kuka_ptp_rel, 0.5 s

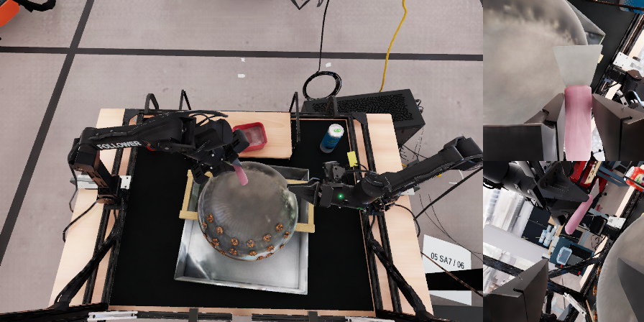R joints 22 50 28 23 32 63, -39 -132 288, 16 99 1, 46 -7 -89, 51. L joints 2 101 110 -64 -2 -113, 20 21 285, 5 -57 -82, 42 -73 54, 19. Camera -294 -9 1026, 40 2 -91, 3 -100 -1

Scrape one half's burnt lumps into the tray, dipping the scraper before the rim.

R: PTP_REL {A1 -0.48, A2 9.49, A3 12.52, A4 -11.64, A5 4.35, A6 7.58}
R: GRIP(49.8)
L: PTP_REL {A1 0.05, A2 -0.03, A3 -0.08, A4 0.05, A5 0.04, A6 0.26}
L: GRIP(0.0)
